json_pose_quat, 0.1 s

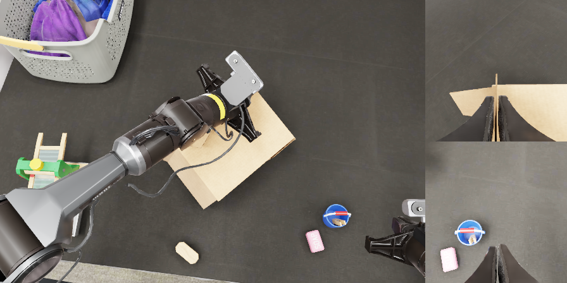R 222 -316 209, 56 5 -83, 10 -100 0, 0. L 439 -34 211, 62 -44 -65, -70 -69 -21, 3. Camera 85 -12 854, 36 4 -93, 12 -99 0
{"right": {"position": [0.222, -0.316, 0.209], "rotation": [0.012, -0.955, -0.047, -0.293], "gripper": 0.000}, "left": {"position": [0.439, -0.034, 0.211], "rotation": [0.070, 0.820, -0.390, 0.413], "gripper": 0.003}}

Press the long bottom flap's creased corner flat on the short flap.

{"right": {"position": [0.223, -0.314, 0.214], "rotation": [0.016, -0.954, -0.049, -0.297]}, "left": {"position": [0.404, -0.069, 0.216], "rotation": [0.016, 0.791, -0.412, 0.451], "gripper": 0.000}}
